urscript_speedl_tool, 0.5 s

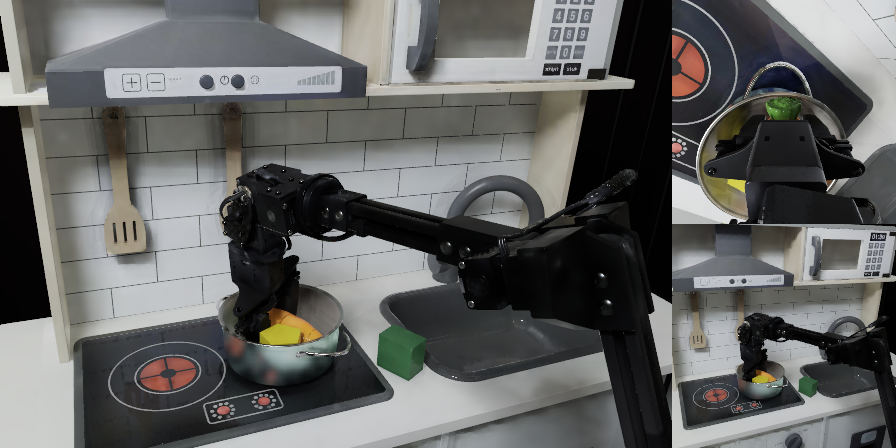R -52 324 524, 3 98 21, 49 -20 85, 34. Camera 356, 2 38 93, 100 -4 0

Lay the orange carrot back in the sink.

speedl(in_tool([-0.028, 0.061, -0.104, -0.02, -0.05, 0.19]), a=5)
rq_move(255)
